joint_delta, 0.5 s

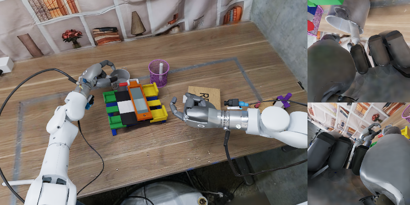R joints -81 -87 -7 -131 -129 -15 -12, 463 -125 226, 99 14 -8, 13 -99 -5, 34, tips -36 -147 228, -31 -188 228, -10 -145 131, 11 -149 125, 27 -153 115. L joints 20 17 28 -45 28 -20 -3, 737 64 103, 23 -78 -58, 97 20 11, 25, tips -27 148 234, -27 180 233, -4 146 139, 19 148 135, 33 153 123. Camera 48 86 875, 53 -15 -83, -27 -96 0

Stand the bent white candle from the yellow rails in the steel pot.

R500500500500500500500502t500500500i500500500l500500500 L533522477378488570448502t500501500i500499500r500500500
